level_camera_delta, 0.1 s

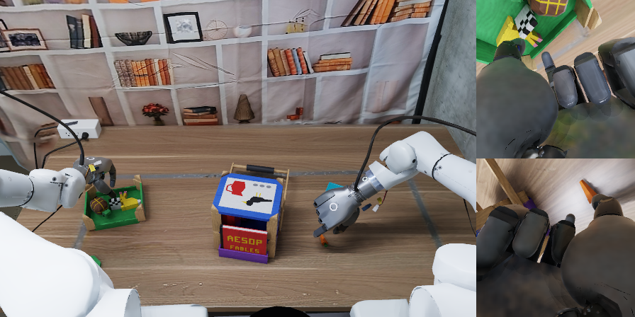R 235 905 671, -4 94 34, 99 0 11, 32, tips -61 -143 232, -59 -185 231, -28 -136 138, -7 -141 132, 7 -152 120. L -386 877 806, -2 100 7, -32 -8 95, 29, tips -64 148 221, -64 185 220, -32 148 126, -15 158 120, 5 162 111. Camera 963, -1 68 73, 100 1 0

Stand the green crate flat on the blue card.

R500500500500500500501t500500500i500500500m500500500 L500506499500500500503t500501500i500500500m500500500r500500500
